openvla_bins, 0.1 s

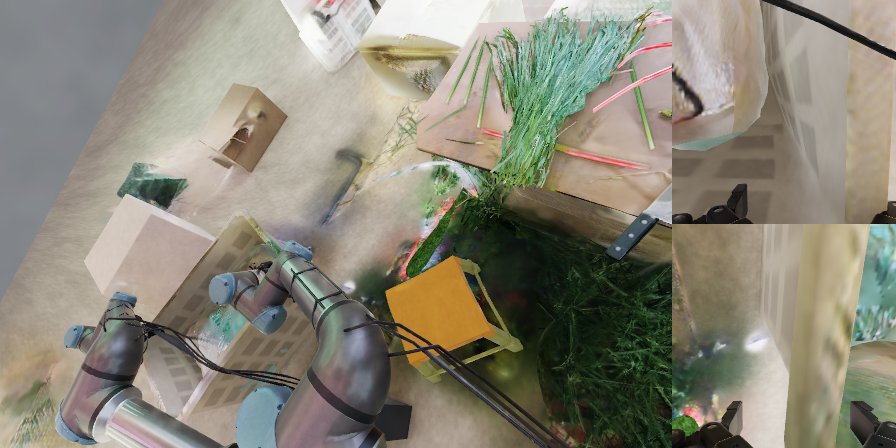R -132 167 1130, 47 2 88, -75 -52 41, 87. L -706 467 1406, 48 33 81, -61 79 5, 87. Camera 1134, -56 -39 -73

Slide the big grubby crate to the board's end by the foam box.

129 127 127 128 128 128 254 129 127 127 128 128 128 255
